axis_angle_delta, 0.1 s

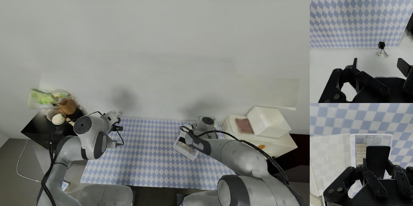R 383 -280 148, -1 0 -100, -85 52 1, 45. L 350 300 396, 48 -1 -88, 2 100 0, 88. Camera -57 26 1104, 68 2 -74, 5 -100 2

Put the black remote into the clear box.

right position: -0.5 -0.2 -1.0; rotation: 0.12 -0.68 -0.72 0.3; gripper: 0.5
